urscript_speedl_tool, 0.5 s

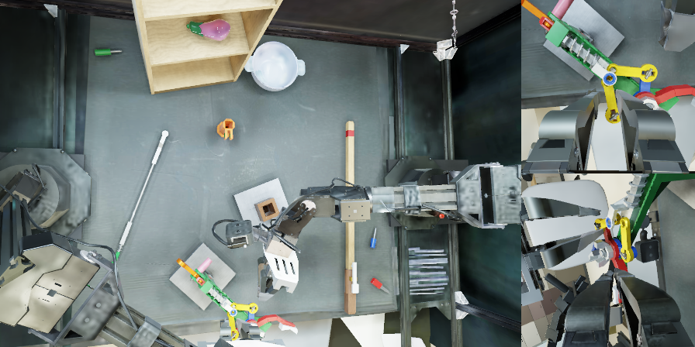R 181 671 -192, -27 49 -83, 15 87 46, 0. L 125 685 -247, 0 99 13, 100 1 -7, 16. Camera 850, 25 96 7, 97 -26 0

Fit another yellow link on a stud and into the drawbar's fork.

speedl(in_tool([0.000, 0.000, 0.000, 0.00, 0.00, 0.00]), a=5) # right
rq_move(255) # right
speedl(in_tool([-0.001, 0.000, -0.016, -0.03, -0.06, -0.09]), a=5) # left
rq_move(192) # left
